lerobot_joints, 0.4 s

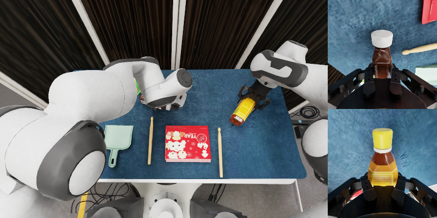R joints -30 34 16 -103 -1 113 -22, 533 -373 74, -34 24 -91, -61 -79 2, 57. L joints -3 29 -23 -117 50 131 1, 552 74 64, 16 38 -91, -95 31 -3, 36. Camera 167 -2 874, 39 3 -92, 3 -100 -2
{"right_j1.pos": -30.4, "right_j2.pos": 33.9, "right_j3.pos": 15.9, "right_j4.pos": -103.3, "right_j5.pos": -0.5, "right_j6.pos": 112.6, "right_j7.pos": -22.2, "right_grip.pos": 67, "left_j1.pos": -2.7, "left_j2.pos": 29.3, "left_j3.pos": -22.8, "left_j4.pos": -117.0, "left_j5.pos": 50.3, "left_j6.pos": 131.3, "left_j7.pos": 1.4, "left_grip.pos": 42}

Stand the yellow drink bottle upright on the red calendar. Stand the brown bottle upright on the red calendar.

{"right_j1.pos": -30.9, "right_j2.pos": 31.9, "right_j3.pos": 16.4, "right_j4.pos": -103.4, "right_j5.pos": 1.0, "right_j6.pos": 110.8, "right_j7.pos": -22.7, "right_grip.pos": 21, "left_j1.pos": -1.4, "left_j2.pos": 24.6, "left_j3.pos": -24.3, "left_j4.pos": -118.9, "left_j5.pos": 46.9, "left_j6.pos": 128.5, "left_j7.pos": 5.6, "left_grip.pos": 0}
